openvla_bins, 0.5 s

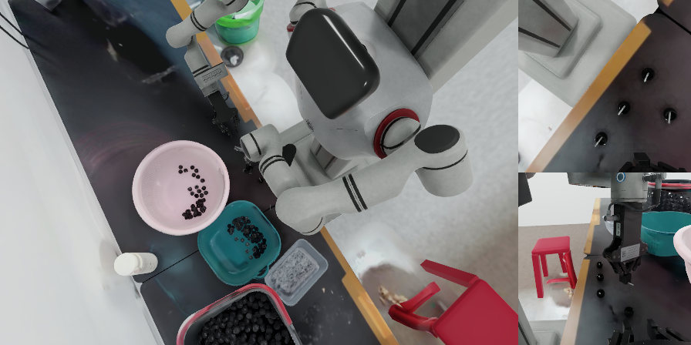R -87 -138 1066, 45 84 30, -86 50 -13, 23. L -26 -32 1055, -7 10 99, -40 91 -12, 0. Camera 1046, 0 -25 -97

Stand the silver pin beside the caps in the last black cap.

128 128 128 128 128 128 89 127 125 125 158 115 66 0
